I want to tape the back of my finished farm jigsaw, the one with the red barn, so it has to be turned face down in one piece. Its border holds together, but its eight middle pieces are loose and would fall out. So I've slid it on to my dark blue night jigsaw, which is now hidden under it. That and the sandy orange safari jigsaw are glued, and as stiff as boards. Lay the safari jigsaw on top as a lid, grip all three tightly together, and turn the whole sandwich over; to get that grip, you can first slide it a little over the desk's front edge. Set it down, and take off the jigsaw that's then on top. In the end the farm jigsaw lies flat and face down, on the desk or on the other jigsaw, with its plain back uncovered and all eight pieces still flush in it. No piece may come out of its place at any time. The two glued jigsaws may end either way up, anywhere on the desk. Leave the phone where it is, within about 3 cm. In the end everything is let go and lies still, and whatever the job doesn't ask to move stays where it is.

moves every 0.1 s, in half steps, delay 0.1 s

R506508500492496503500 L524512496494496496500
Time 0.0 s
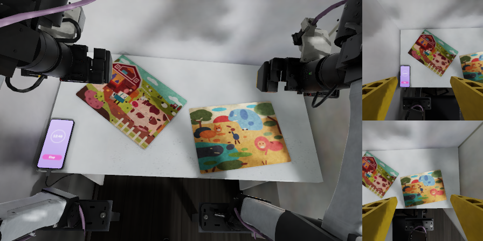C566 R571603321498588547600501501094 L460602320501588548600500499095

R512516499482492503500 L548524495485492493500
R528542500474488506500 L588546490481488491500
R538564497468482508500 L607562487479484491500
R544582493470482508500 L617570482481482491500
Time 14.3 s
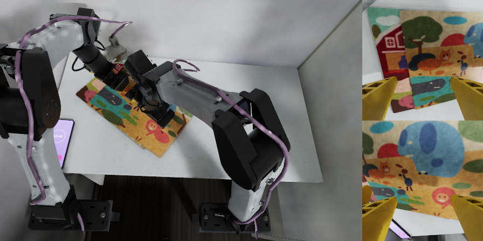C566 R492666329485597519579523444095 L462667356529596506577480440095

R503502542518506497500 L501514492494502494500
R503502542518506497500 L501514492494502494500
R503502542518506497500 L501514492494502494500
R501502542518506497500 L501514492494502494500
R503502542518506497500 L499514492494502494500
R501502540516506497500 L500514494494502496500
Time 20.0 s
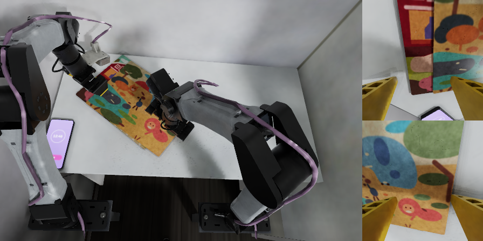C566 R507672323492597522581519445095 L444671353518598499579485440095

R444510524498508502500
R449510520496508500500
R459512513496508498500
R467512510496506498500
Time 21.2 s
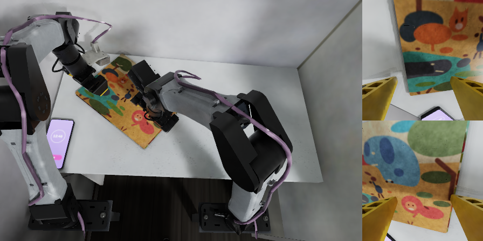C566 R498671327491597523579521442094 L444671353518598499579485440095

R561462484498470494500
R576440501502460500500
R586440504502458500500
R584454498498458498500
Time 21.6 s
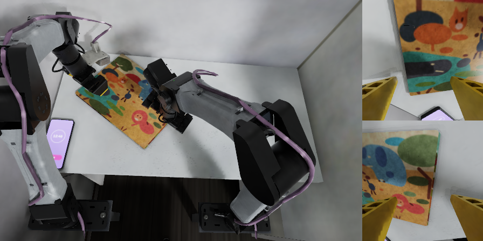C566 R509665327491597523585520451094 L444671353518598499579485440095

R572470491494460498500
R569480489492462499500
R567482489494464500500
R564480494494466502500
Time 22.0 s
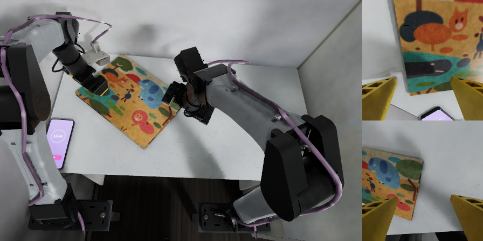C566 R523659329489597524591519464094 L444671353518598499579485440095

R541486491494472502500
R530488492494474502500
R522488492496476504500
R520484497498480506500
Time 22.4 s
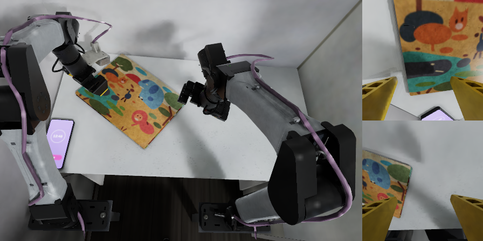C566 R533657329488597521595517474094 L444671353518598499579485440095

R518482501500484506500
R512484501500486506500
R506486502498486506500
R504486502498488506500
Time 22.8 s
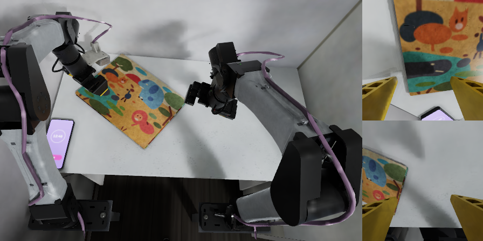C566 R537656329488597521596517479094 L444671353518598499579485440095

R504484504501488508500
R504484506501490508500
R500484506501490508500
R494484504501492508500
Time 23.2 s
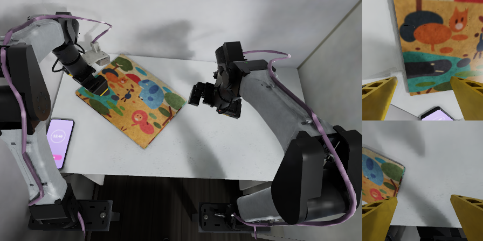C566 R540655329487597520597517483094 L444671353518598499579485440095

R488484505501494508500
R488486503501496508500
R488486503501498508500
R488488505501498508500
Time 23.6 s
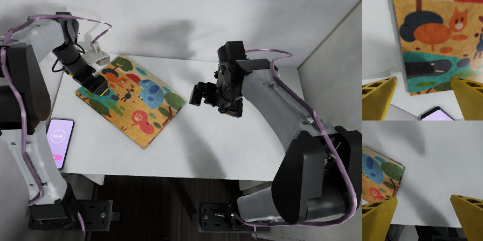C566 R541655330486597519597517485094 L444671353518598499579485440095

R488488505501498508500
R488488505500498506500
R488488505500498506500
R488488505500498506500
R488488505500498506500
R488488505500498506500
R490490505500498506500
R494496500
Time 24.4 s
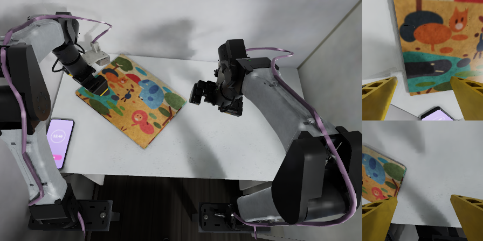C566 R540654330485597520597518485094 L444671353518598499579485440095

R496500498
R496502498
hold
hold
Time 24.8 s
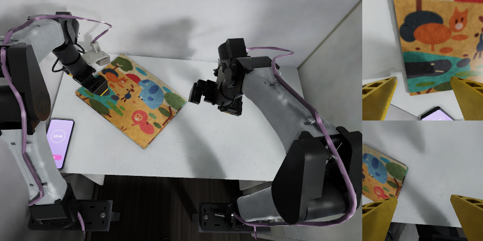C566 R540653330484597520597519486094 L444671353518598499579485440095

L500504504
L500508506
L502514506
L502518504
L515520491494500494500
L526520474487500491500
L539518451483496489500
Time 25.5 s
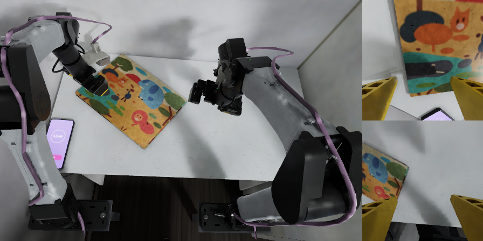C566 R539653330483597520597520486094 L444672353518598499579485440095

L551518430481492487500
L558510418485484489500
L560508414489478491500
L550512436491480491500
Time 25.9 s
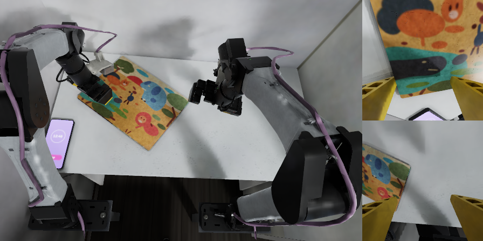C566 R539653330483597520597520486094 L449673343520598495581481444095

L550512444493478492500
L552514446495476492500
L563512431495472492500
L573512421491470493500
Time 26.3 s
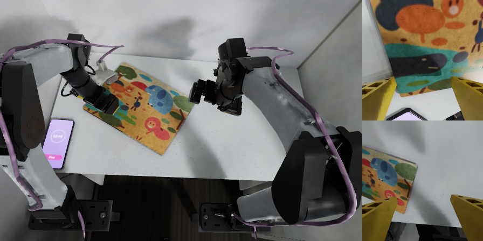C566 R539653330483597520597520486094 L455674334520598498586482452095

L571512429493468492500
L570512435493468490500
L568510439493466490500
L564508445493468492500
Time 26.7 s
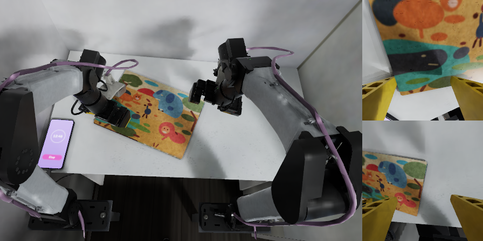C566 R539653330483597520597520486094 L464674323520598502591482462095

L555508458493472492500
L548508467493476492500
L540508475493478492500
L538508475494480494500
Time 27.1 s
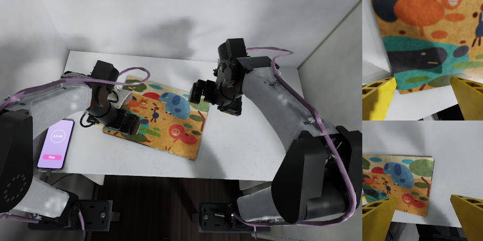C566 R539653330483597519597520486094 L471673317521598505594481473095

L534508476494484494500
L531512480496486494500
L523512484496490494500
L523510484496492494500
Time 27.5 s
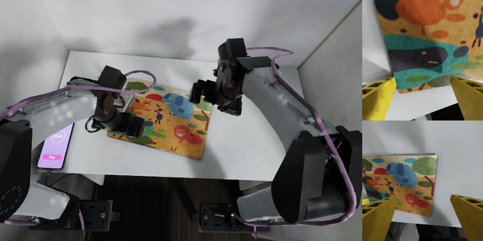C566 R539653330483597519597520486094 L475673314521598506596481479095

L525510482494492494500
L527508480494492494500
L527508480494492494500
L521508485494494494500
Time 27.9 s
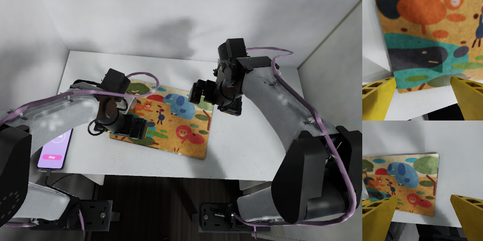C566 R539653330483597519597520486094 L477673313521598507597481483095

L515508489494496494500
L511508491494498494500
L511508491494500494500
L500500500500500500500
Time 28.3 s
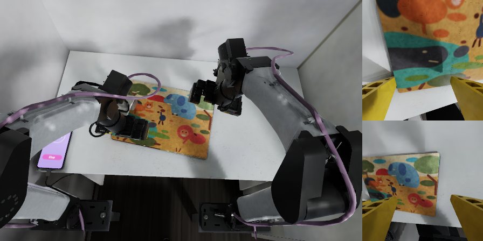C566 R539653330483597519597520486094 L478673312521598507597481485095

hold
hold
hold
hold
L500504500
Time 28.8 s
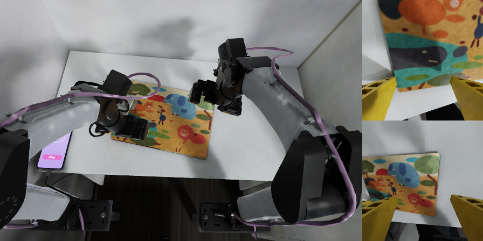C566 R539653330483597519597520486094 L478673312521598508597481484095

hold
L500504498
L500504498
L500504498
L500504498
L500504498
L500504498
L500504498
L500504498
L500504498
L500504498
L500504498
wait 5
R498500504502484500500 L490492503
R496500506504470500500 L478484506
R487502515506446502500 L478462496500508504500
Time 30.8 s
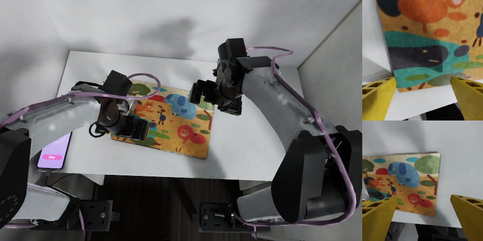C566 R539654330483597519598519489094 L478673312521598507597480485095

R479502519506428502500 L477442488503516508500
R463506523508416501500 L488436473504542522500
R453510521508408501500 L493442462504564534500
R441514520508406503500 L491466453499580546500
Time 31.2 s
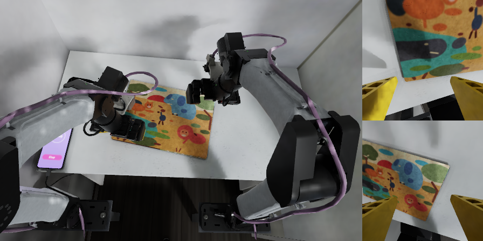C566 R536654335478596516596519521094 L476668310517598505596484476095

R427518521506404504500 L482484447496584554500
R415522524506402504500 L471492454494584559500
R409526524506404504500 L467498460494584561500
R405532525506404504500 L464496466492584561460
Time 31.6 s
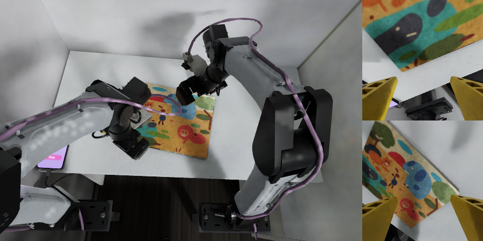C566 R526658342472596509576516562094 L477667300495600499578503438095

R403540525504406504500 L462492471492584561460
R413546520502414502500 L460488475492584561470
R425548515502422502500 L460484479490584561490
R448548506498438502500 L459478481490584561495
